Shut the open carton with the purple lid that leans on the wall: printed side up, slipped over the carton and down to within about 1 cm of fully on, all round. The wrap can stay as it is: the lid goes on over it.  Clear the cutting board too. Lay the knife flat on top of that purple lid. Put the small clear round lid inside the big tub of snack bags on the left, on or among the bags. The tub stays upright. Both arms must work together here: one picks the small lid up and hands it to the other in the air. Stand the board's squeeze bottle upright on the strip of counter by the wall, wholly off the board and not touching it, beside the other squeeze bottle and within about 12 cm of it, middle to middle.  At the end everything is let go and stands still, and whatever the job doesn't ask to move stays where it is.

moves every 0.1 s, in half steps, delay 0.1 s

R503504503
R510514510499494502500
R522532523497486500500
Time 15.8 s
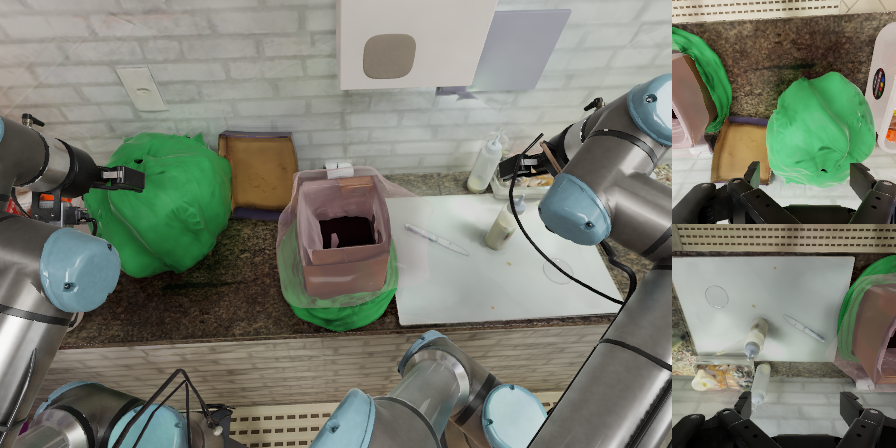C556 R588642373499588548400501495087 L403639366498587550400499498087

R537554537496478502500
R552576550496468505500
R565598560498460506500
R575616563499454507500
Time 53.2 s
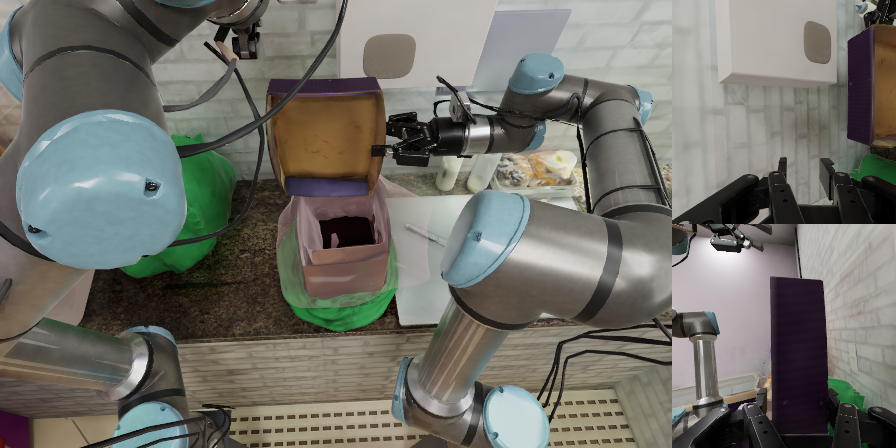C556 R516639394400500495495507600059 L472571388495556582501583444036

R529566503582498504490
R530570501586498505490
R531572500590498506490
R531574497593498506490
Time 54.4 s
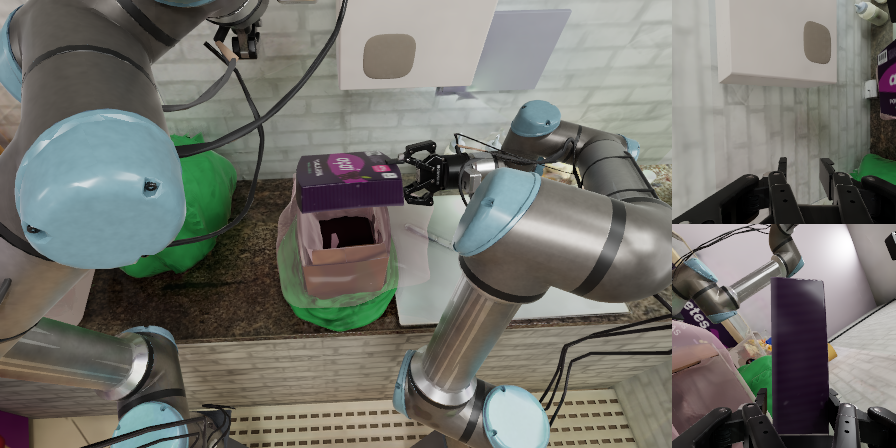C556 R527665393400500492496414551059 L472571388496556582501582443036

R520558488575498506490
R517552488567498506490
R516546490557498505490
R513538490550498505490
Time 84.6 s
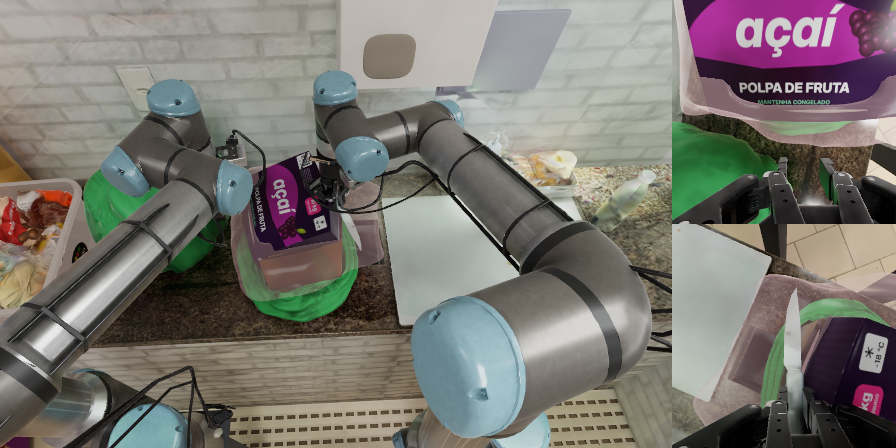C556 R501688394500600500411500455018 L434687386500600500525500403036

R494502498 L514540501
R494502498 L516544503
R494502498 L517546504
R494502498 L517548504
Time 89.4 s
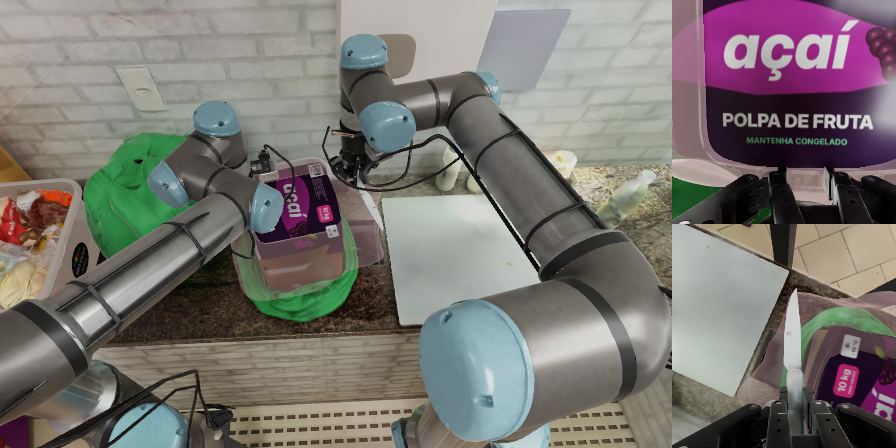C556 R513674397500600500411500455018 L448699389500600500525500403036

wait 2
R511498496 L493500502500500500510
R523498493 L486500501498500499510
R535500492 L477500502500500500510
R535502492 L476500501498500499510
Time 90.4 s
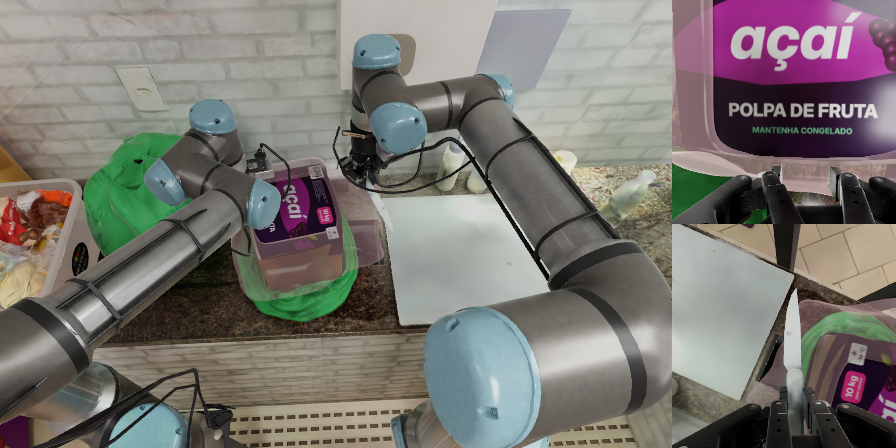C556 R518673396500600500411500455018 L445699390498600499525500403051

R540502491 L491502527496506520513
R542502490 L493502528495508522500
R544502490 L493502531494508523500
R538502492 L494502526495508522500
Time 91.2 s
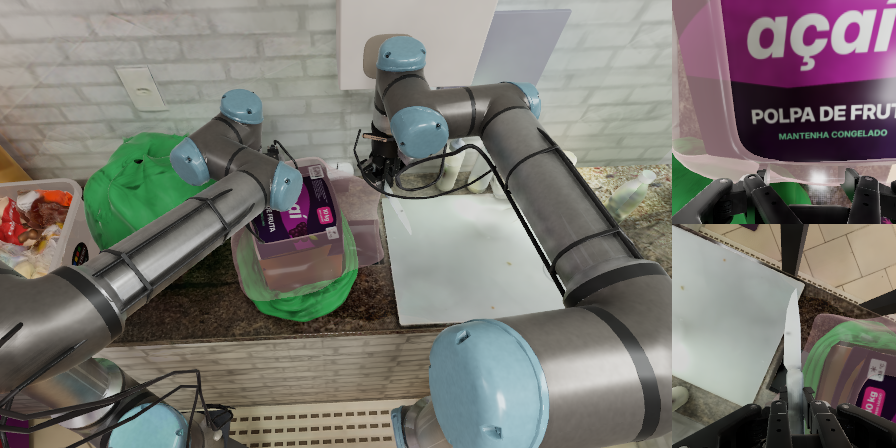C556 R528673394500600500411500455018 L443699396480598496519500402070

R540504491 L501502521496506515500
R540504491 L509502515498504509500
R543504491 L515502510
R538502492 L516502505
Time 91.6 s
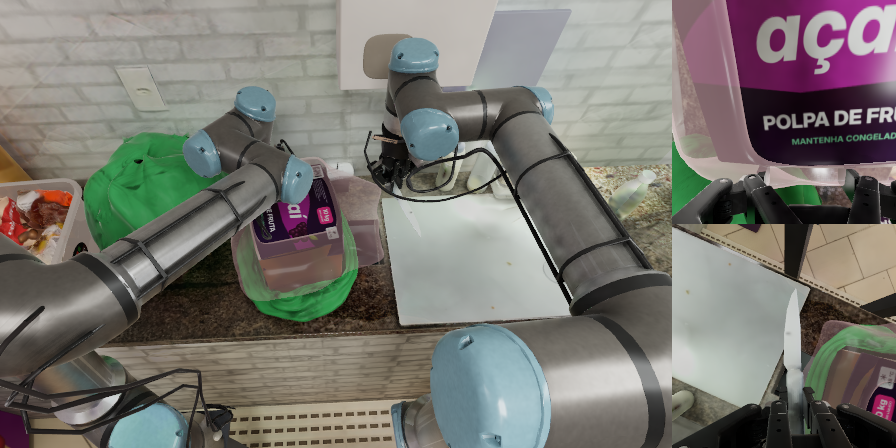C556 R533673393500600500411500455018 L443699399473596496516500401070

R540502491 L520502504
R540502491 L524502502
R544502490 L528502500500502500500
R538502492 L527502499
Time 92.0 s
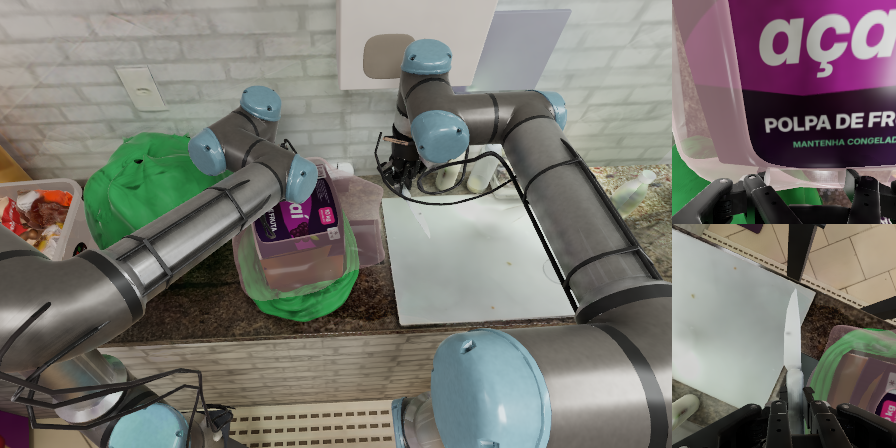C556 R538673392500600500411500455018 L444699399473596496516500401070

R538502492 L532502498500504500500
R536502491 L538502497498506499500
R539504490 L544502497498506499500
R539504490 L548502495498508499500
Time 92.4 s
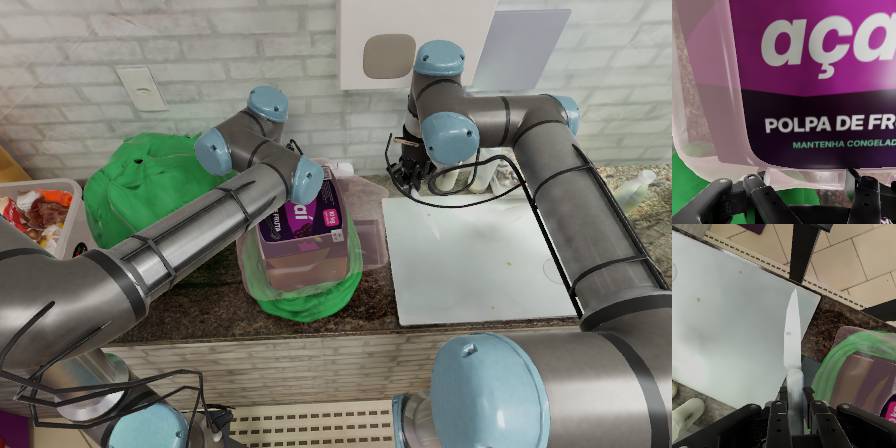C556 R542673391500600500411500455018 L448699399472596496515501401070

R530504491 L548502495498508499500
R521504494 L546502494498506499500
R511502496 L543502494500506500500
R505502497 L541502494
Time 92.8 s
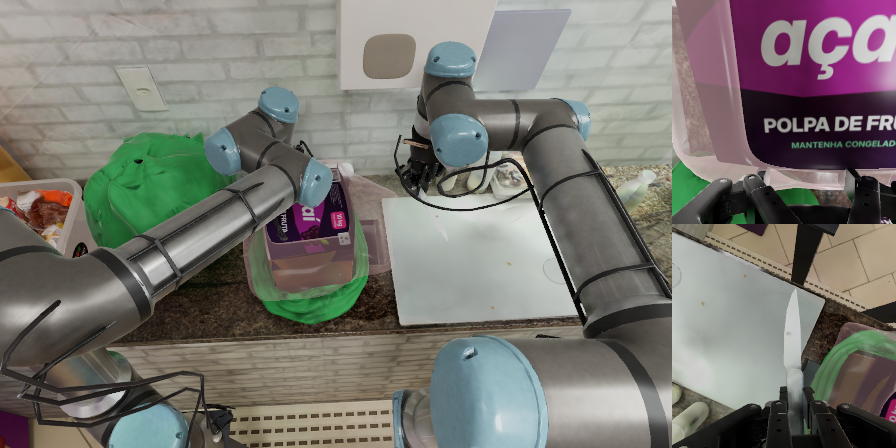C556 R546673390500600500411500455018 L453699399473596497512500401070

L537502496500506500500
L534502496
L528502497
L525502497
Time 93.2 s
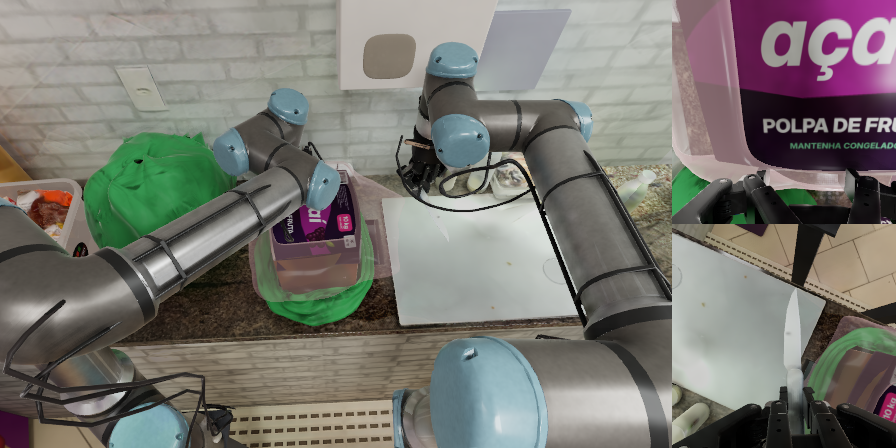C556 R547673390500600500411500455018 L457699399472596498510501401070

L524502496
L523502498498504499500
L523502498
L521502496
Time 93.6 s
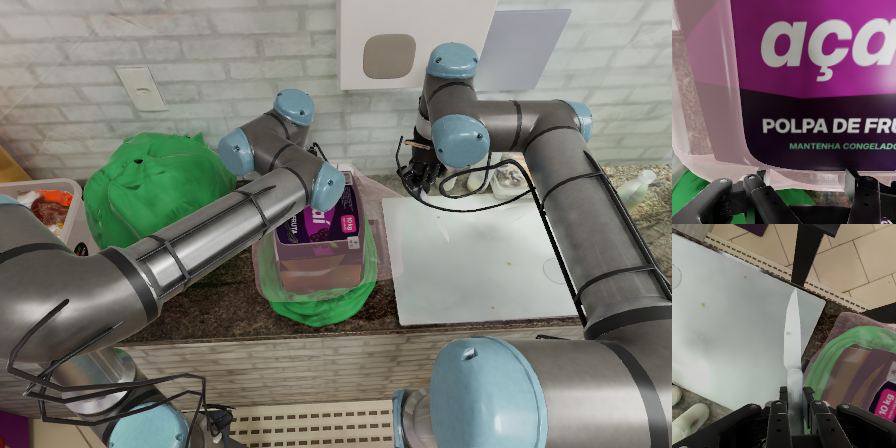C556 R547674390500600500411500455018 L459699398472596498509501400070

L520502498
L518504497
L517504498
L515504497
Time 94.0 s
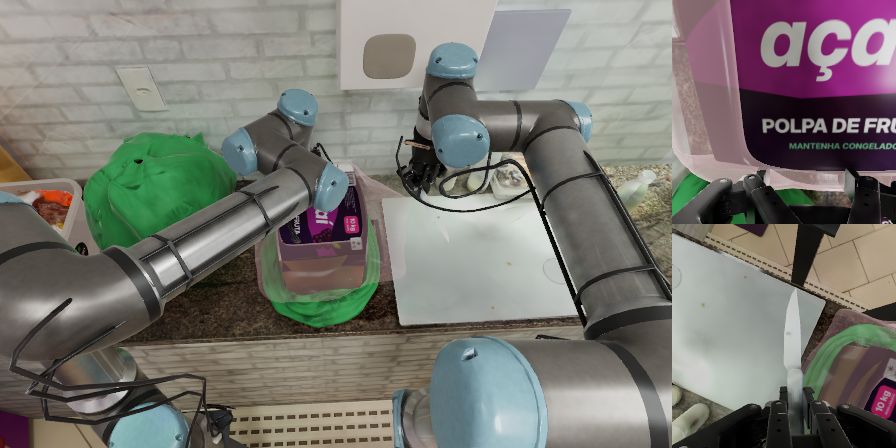C556 R547674390500600500411500455018 L461699398472596498508500400070

L515502497
L514502499500502500500
L513502497
L513502497
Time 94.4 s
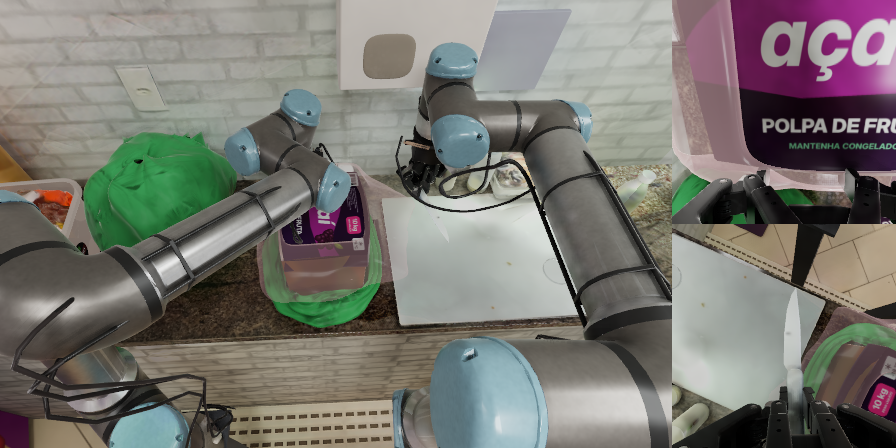C556 R547674390500600500411500455018 L463699398472596498508500400070

L513502497
L513502497
L513502497498502499500
L513502497
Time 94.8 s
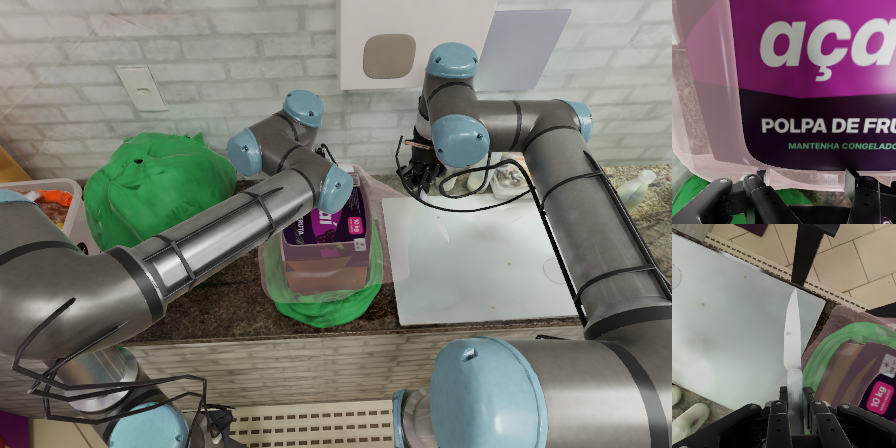C556 R547673390500600500411500455018 L464699398472596499507501400070

L513502497
L513502497
L511504499
L508504499
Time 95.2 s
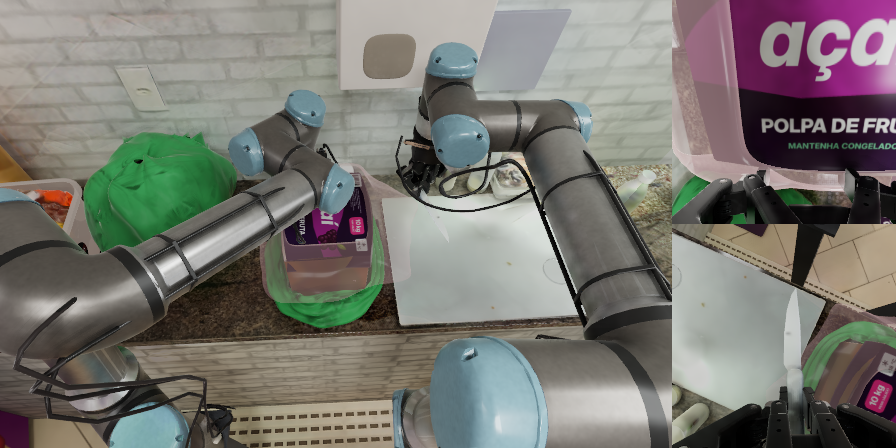C556 R547673390500600500411500455018 L465699398472596498507500400070

L506504499
L506502499
L506502499
L506502499
L504502498
L504502498
L517502495
L528502494
L539502490
L538504492
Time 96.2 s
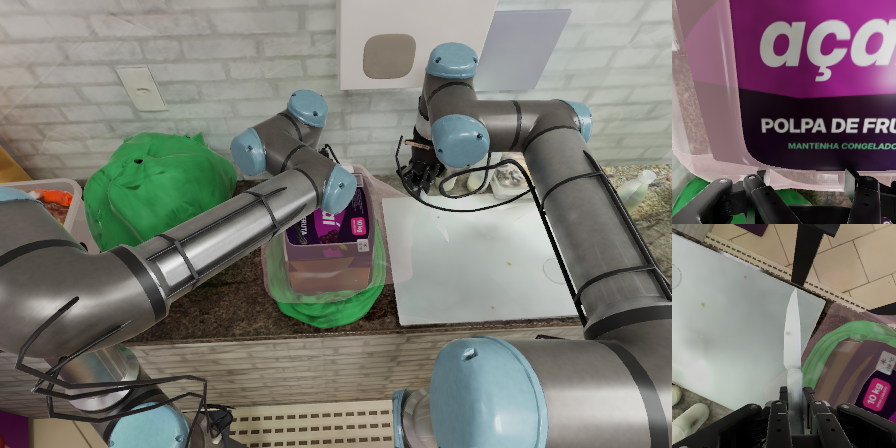C556 R547673390500600500411500455018 L466699398472596498507500400070

L542504490
L543504491
L547504489
L542504490
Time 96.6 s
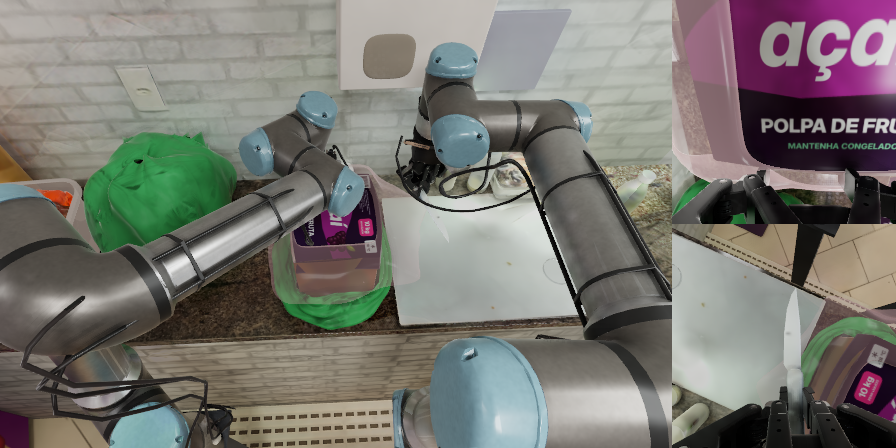C556 R547673390500600500411500455018 L470699397472596499506500400070

L528502491
L513500493
L488478493
L469454493
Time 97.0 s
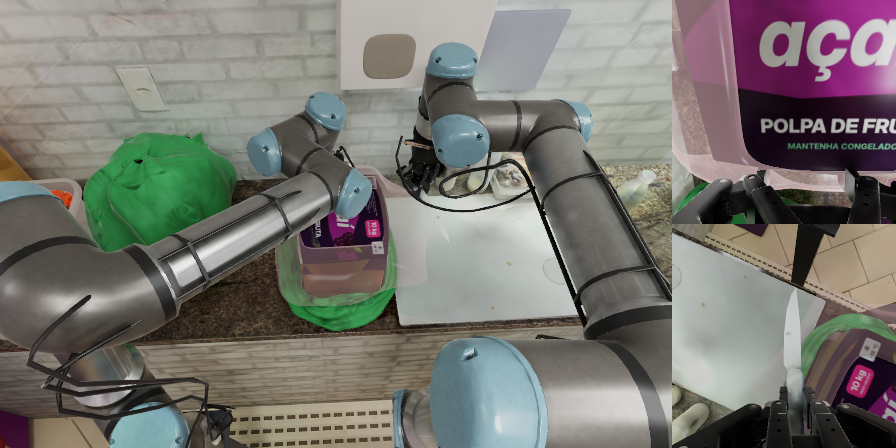C556 R547673390500600500411500455018 L474699396472596498506500400070

L464432484503516493466
L461418479509530486466
L464412471512542479466
L469410465514550476490
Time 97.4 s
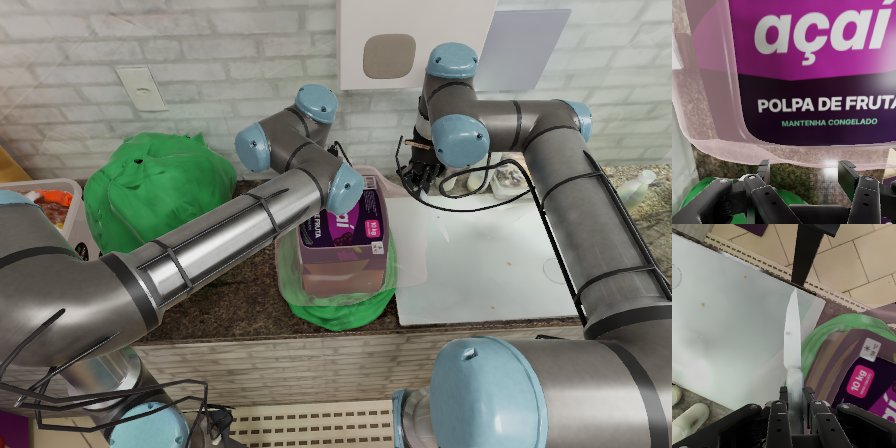C556 R547673390500600500411500455018 L470692395475597501501501400064

L471410463515554471478
L475410461515558471492
L475408461517558470500
L475408461517558470500
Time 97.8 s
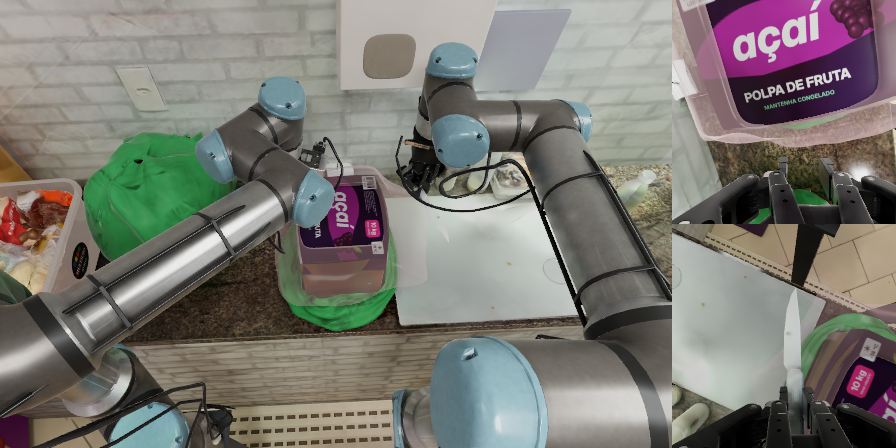C556 R547673390500600500411500455018 L467682390487599511480508402036

L474408459518558471500
L474408459518558471500
L474408459518560471500
L474408459518560471500
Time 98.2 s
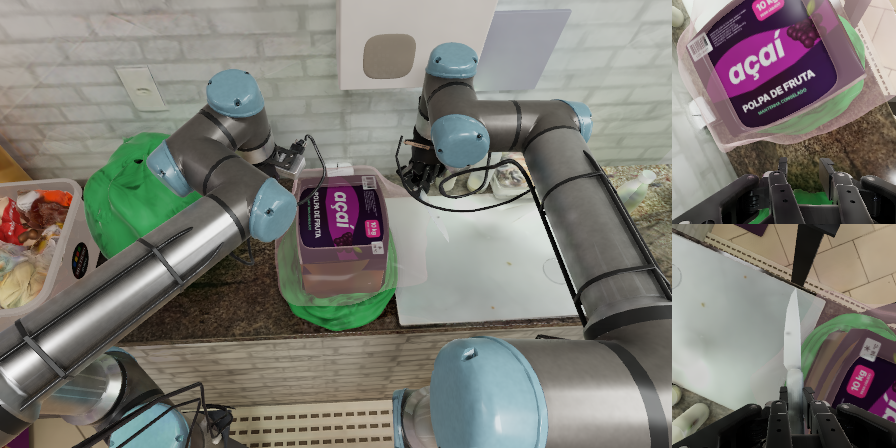C556 R547673390500600500411500455018 L464670386503598519459519411036

L474408459517560470500
L476408460517558470500
L476408460517558470500
L477408458517558470500
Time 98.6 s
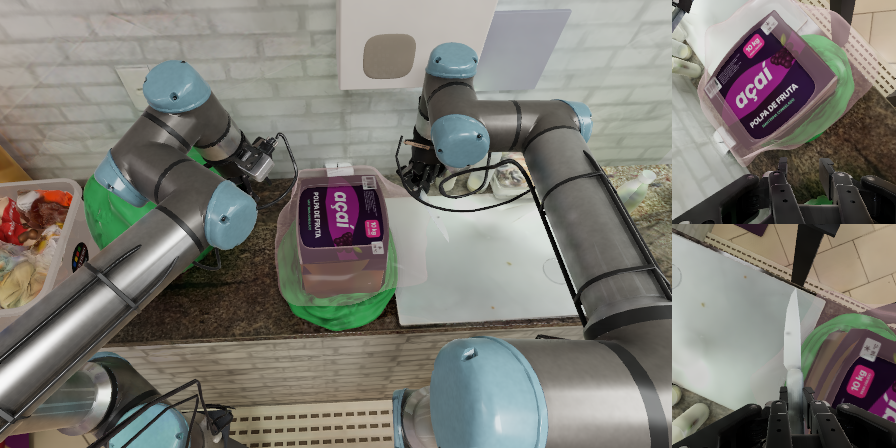C556 R547673390500600500411500455018 L461659381520595523441530425036

L476408457518558471500
L476406457518558471500
L476404457520560469500
L476404457518560471500
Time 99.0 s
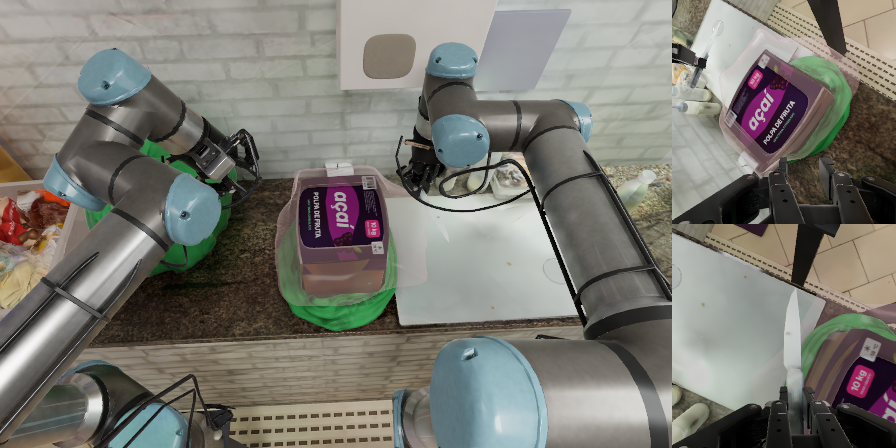C556 R547673390500600500411500455018 L459649376537590522430543443036

L476404457517560470500
L476404457517558470500
L474402459518558468500
L474404459518558468500
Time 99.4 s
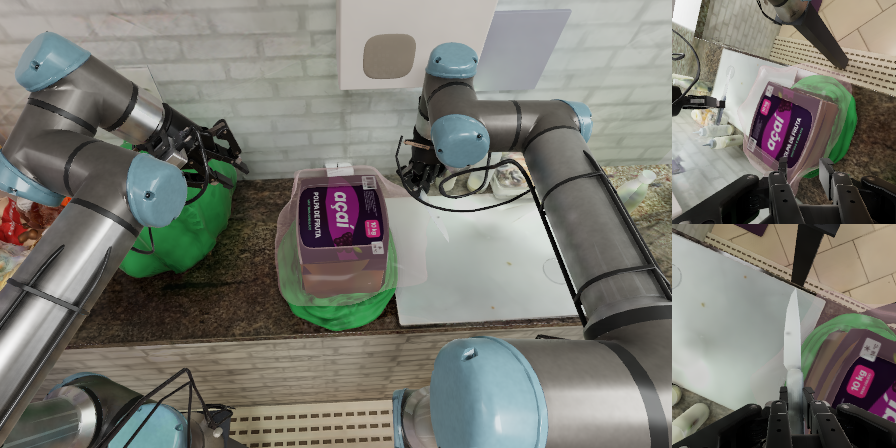C556 R547673390500600500411500455018 L456637371553583516424555465036

L476404460518558468500
L474404459518558468500
L481426469514544476500
L486450479510530485500
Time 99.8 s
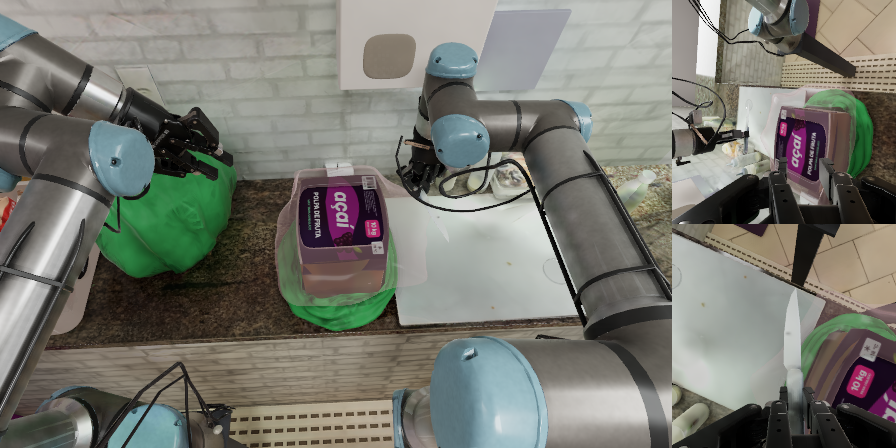C556 R547673390500600500411500455018 L453626365566575507426566488036

L493472489506516489500
L497486495504508495500
L498494499
hold
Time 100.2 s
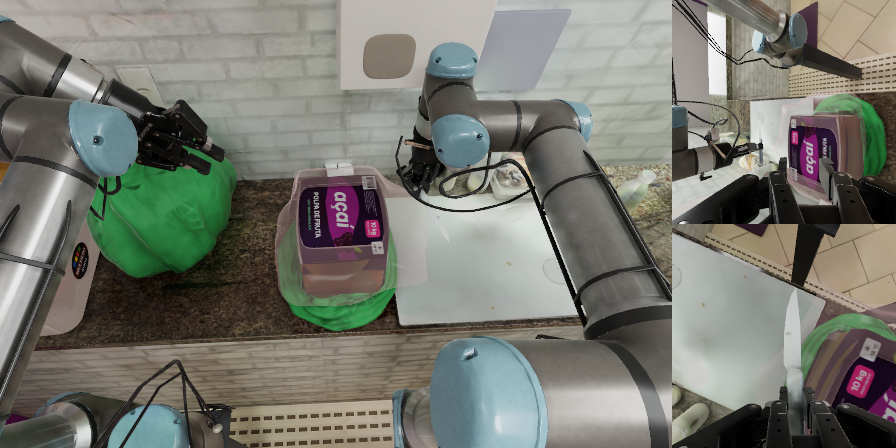C556 R547673390500600500411500455018 L452621363570571503429570497036

hold
hold
hold
hold
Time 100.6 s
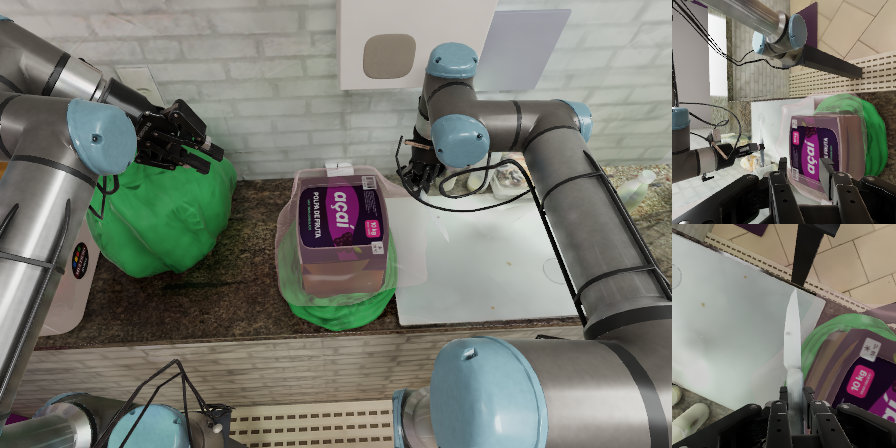C556 R547674390500600500411500455018 L452621364571571503429571498036

R482504506497500500490
R435516520490500500490
R367534534480502496490
R296558539471502492490
R243578531466504485490
R286568520473502486490
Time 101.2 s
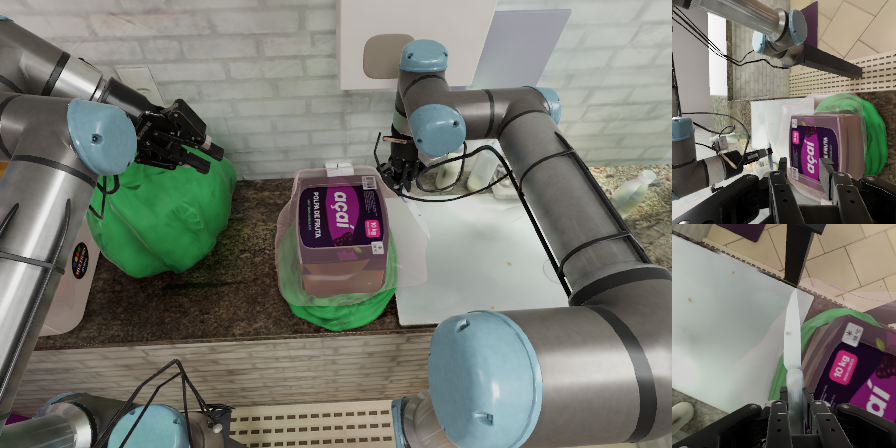C556 R534677394501600493410498455018 L452621364571571503429571497036

R289574504475502483490
R330562494481502485490
R378546492486502489490
R422530491491500492490
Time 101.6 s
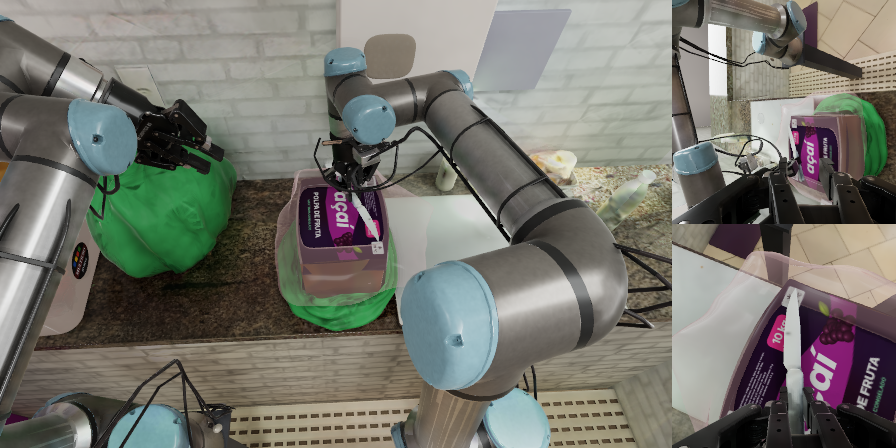C556 R508685395507598482410499457018 L452621364571571503429571497036

R458518494495500496490
R480508496
R490504500
R494502501
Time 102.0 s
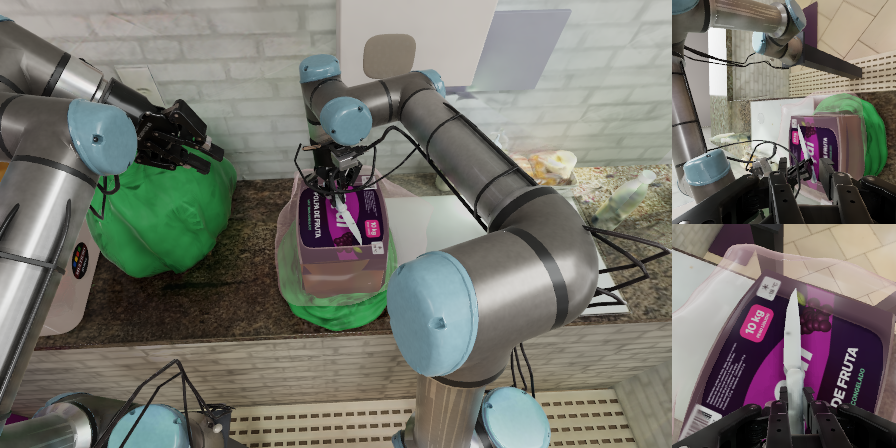C556 R501688394509597479410499457018 L452621364571571503429571497036

hold
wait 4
R501512498
R501524498
R501524498
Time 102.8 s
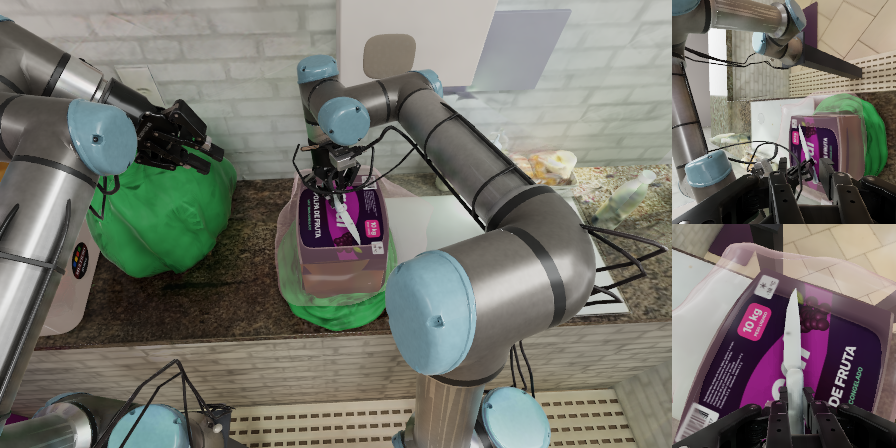C556 R501689394509597479410500457018 L452621364571571503429571497036

R503520500500500500523
R502512501500500500523
R502506501500500500523
R502504501500500500523
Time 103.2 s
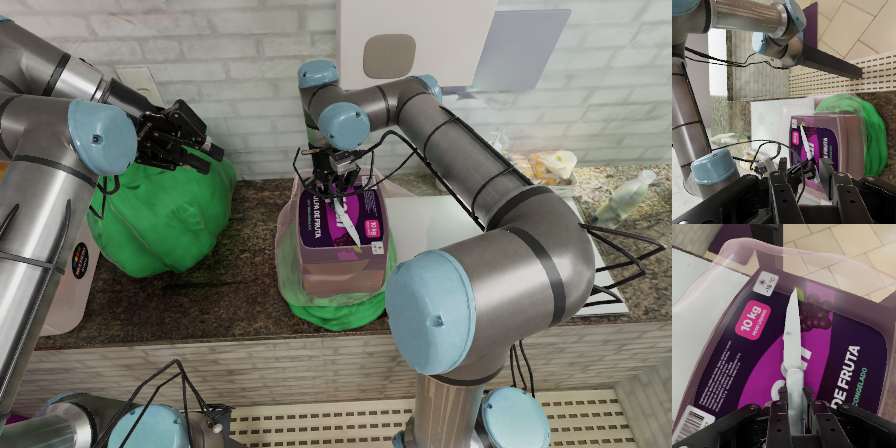C556 R501691394509597479410500457020 L452621364571571503429571497036

R502502501500500500518
hold
hold
hold
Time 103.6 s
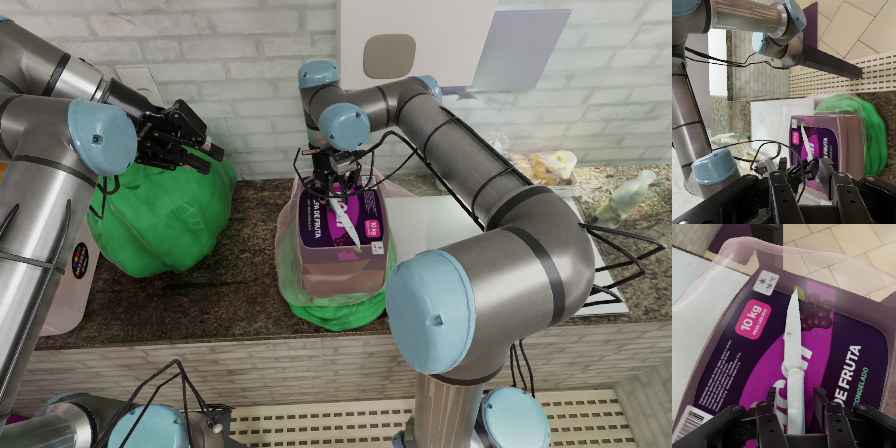C556 R501691394509597479410499457040 L452621364571571503429571497036

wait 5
R498470499
R498440499
R526412490504508501540
R553390479509516502540
R579378469513524503540
R595374461516528503540
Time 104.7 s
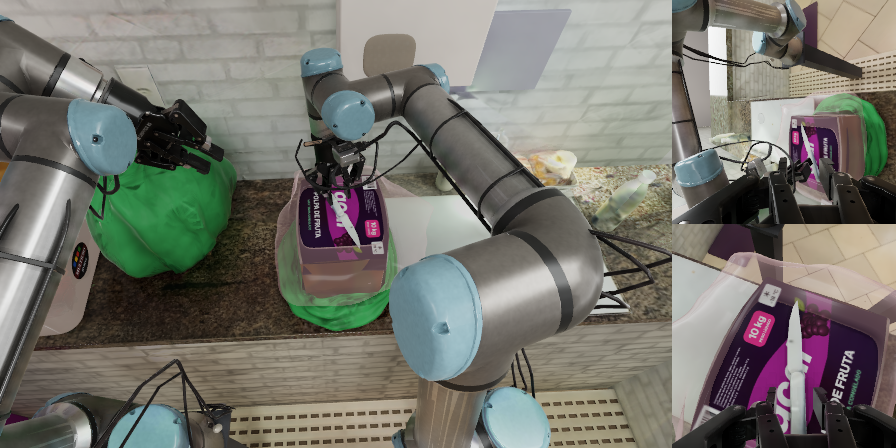C556 R503683394509598480409500459046 L452621364571571503429571497036

R605374456517530504536
R608374456517532504520
R585404465513524503507
R559434475510516503507
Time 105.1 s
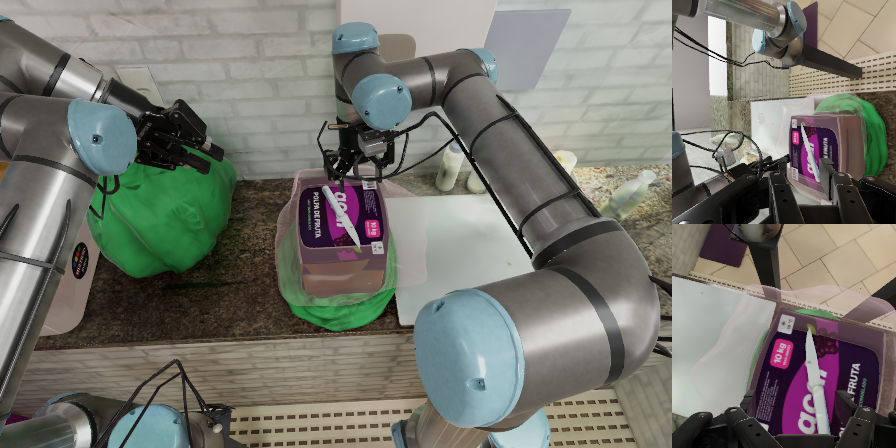C556 R515668389505599486405501470083 L452621364571571503429571497036

R533462485506510502500
R516480490
R507490495
R503494497
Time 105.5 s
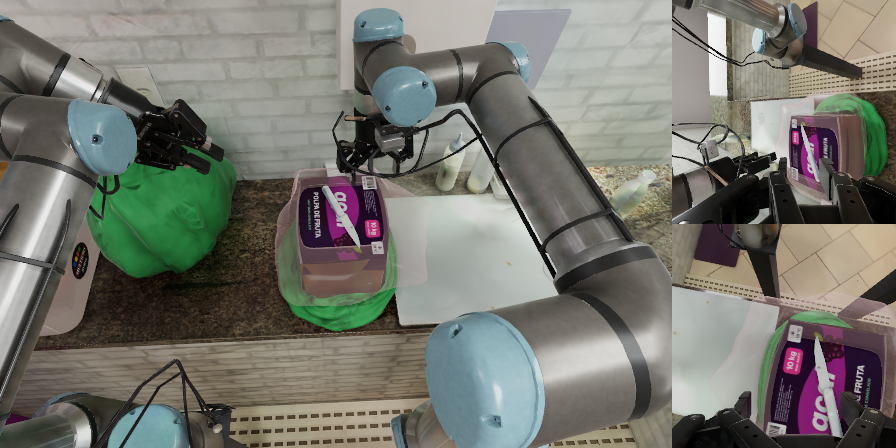C556 R521662387504599489403501476087 L452621364571571503429571497036

hold
hold
hold
hold
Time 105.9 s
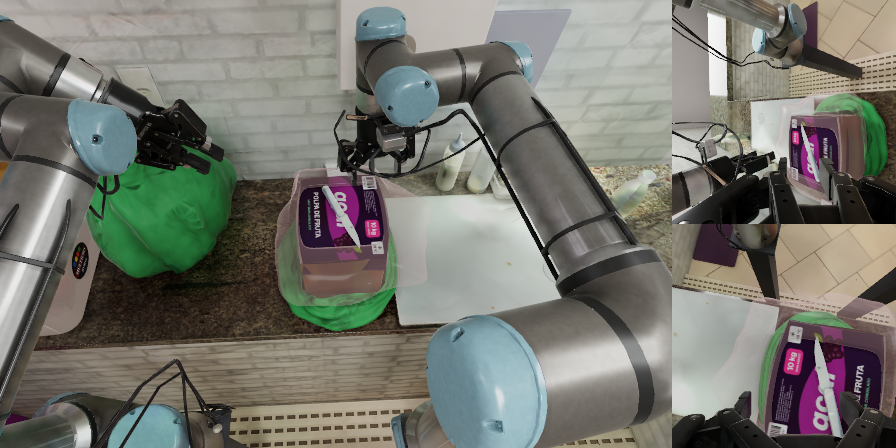C556 R521661387504599489403501476087 L452621364571571503429571497036

R508508506
R531524525
R569548551502502501500
R621578580502506504500
R676610601503508505500
R731638609503510505500
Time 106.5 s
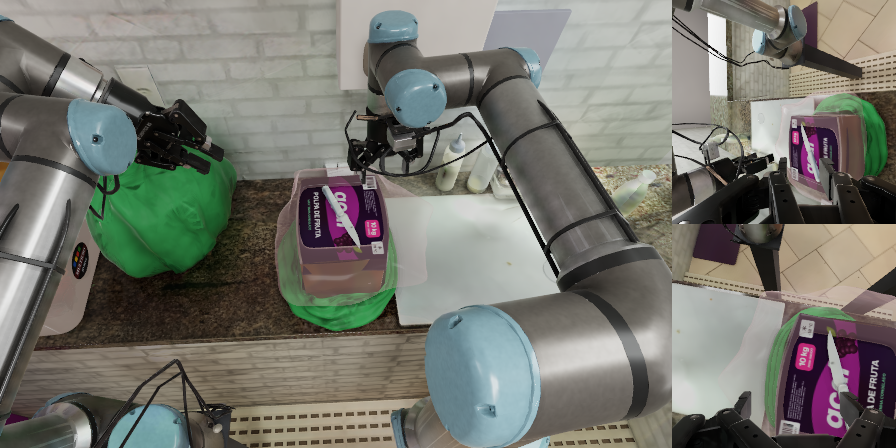C556 R528666392503599490403500477087 L452621364571571503429571497036

R693614586505508504500
R731632577505510504500
R673598550503506503500
R720620539505508504500
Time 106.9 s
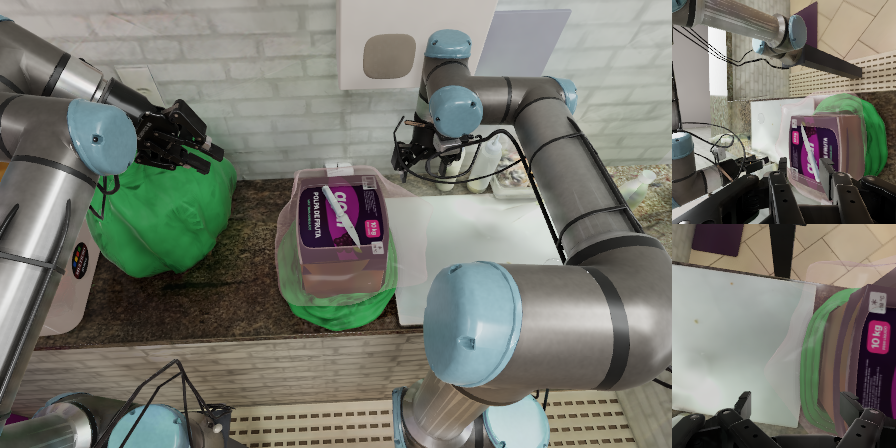C556 R553680403500600491402499481087 L452621364571571503429571497036

R765642522506510502500
R723620511506508502500
R760638487506510502500
R693604481504508501500
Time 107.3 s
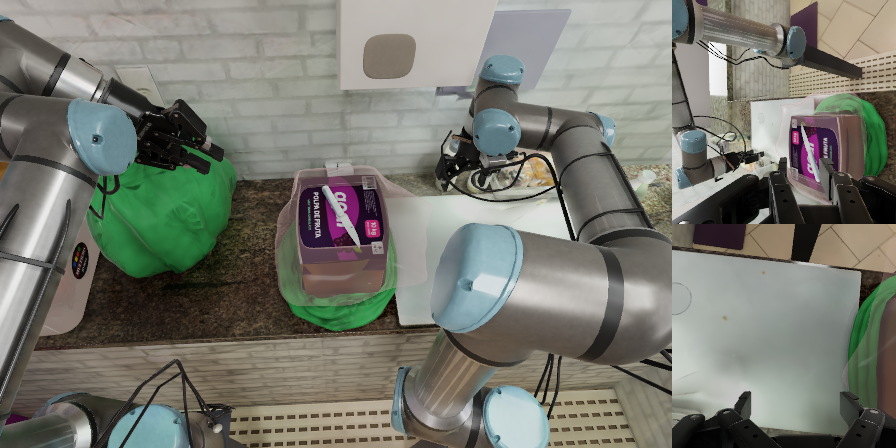C556 R581695407499600494401498485087 L452621364571571503429571497036

R726620456504510501500
R750634427506510499500
R702610435506508499500
R716620407506510499500
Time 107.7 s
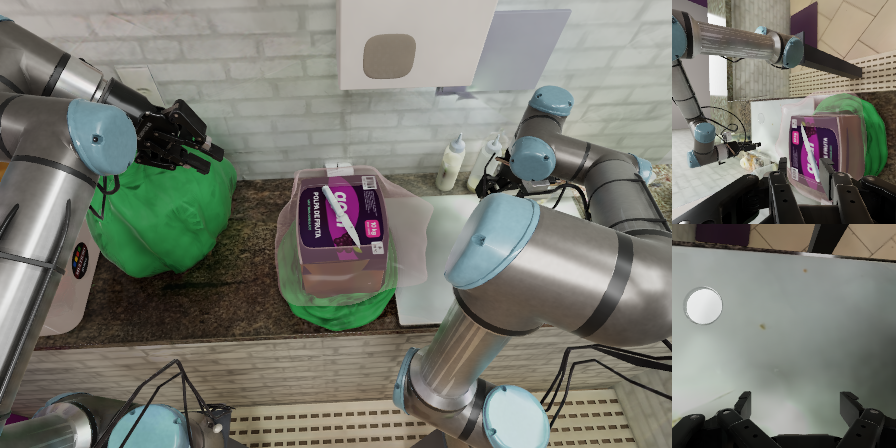C556 R608709403498600496401498489087 L452621364571571503429571497036

R709620388506510499500
R662594405504508498500
R656594392504508498500
R638586390503508497500
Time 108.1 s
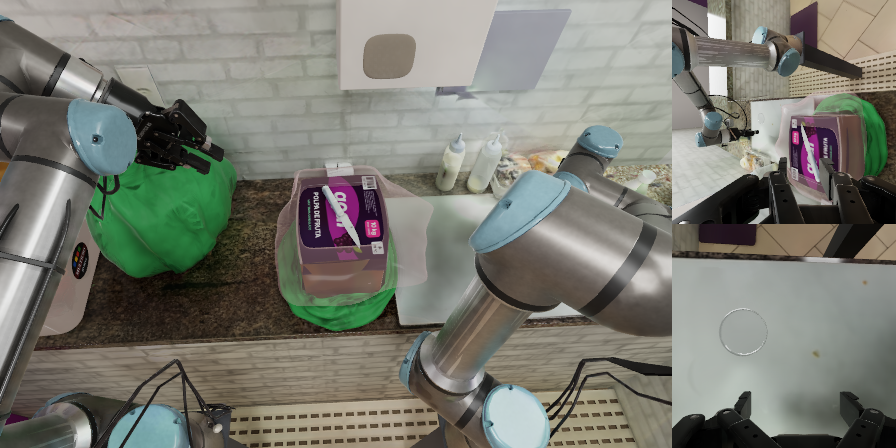C556 R632722392498600498400498492087 L452621364571571503429571497036

R620578394503506497500
R594562412
R562542439
R536526462
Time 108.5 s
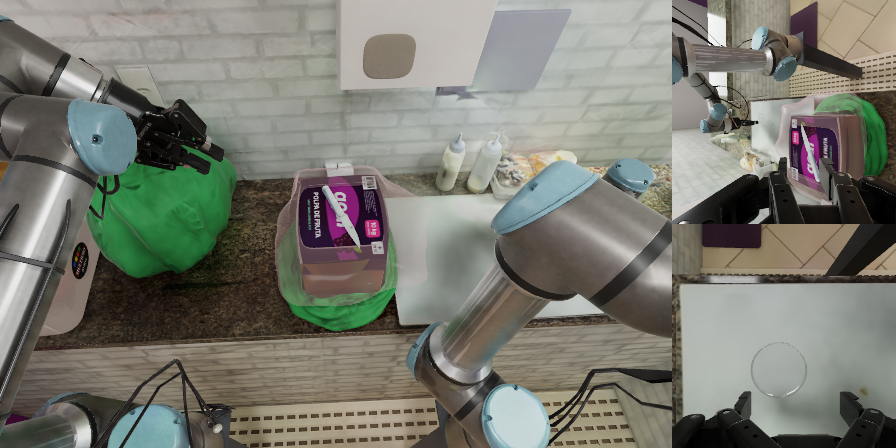C556 R646731380500600500400500495087 L452621364571571503429571497036

R519514479
R509508489
R504506495
R503504497
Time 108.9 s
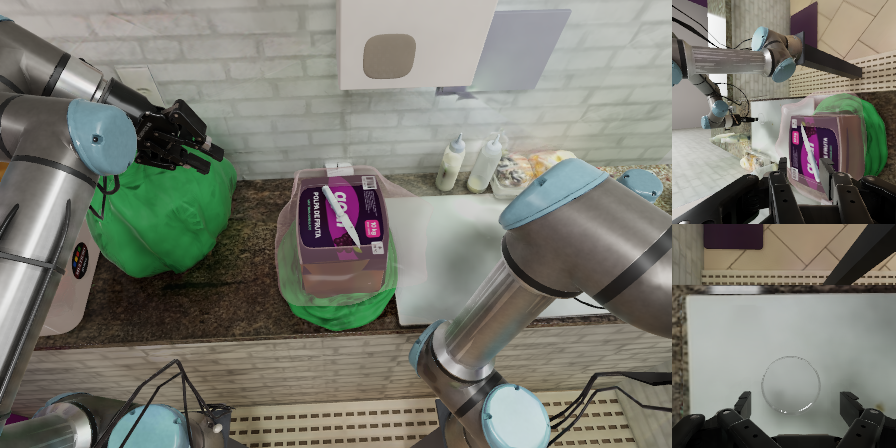C556 R650733376500600500400500496087 L452621364571571503429571497036

hold
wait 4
R500512503
R500524503
R502534501
